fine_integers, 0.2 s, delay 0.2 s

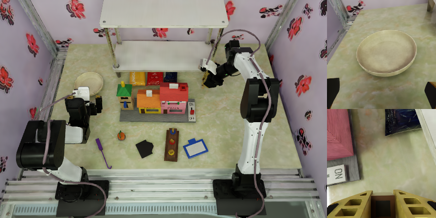R 461 -200 97, 10 61 -79, 98 -20 -2, 19. L 378 336 90, 91 19 -38, 13 -98 -16, 93. Camera -166 -4 952, 49 -1 -87, -1 -100 0
46071,-20041,9667,-20352,-16554,-6803,1942,37764,33610,9044,-24471,-337,-16116,9300

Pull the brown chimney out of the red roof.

46695,-20754,7034,-20345,-16872,-7012,0,37773,33611,9065,-24465,-337,-16124,9300
